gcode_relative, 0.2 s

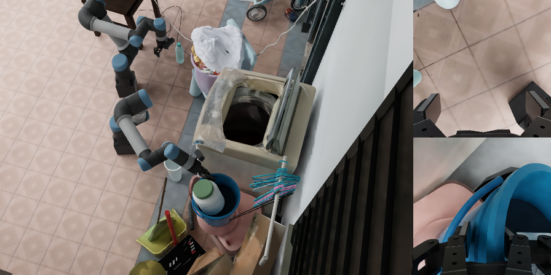R 580 -814 678, 72 -31 -63, 21 -75 62, 26. L 319 246 445, -3 -1 -100, -69 -73 3, 85. Camera 498 -1606 2698, 3 46 -89, 100 -7 0

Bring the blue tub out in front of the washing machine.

T1 G91 G1 X0.5 Y-1.0 Z-0.1 A0.2 B0.0 C-0.1 S9.8
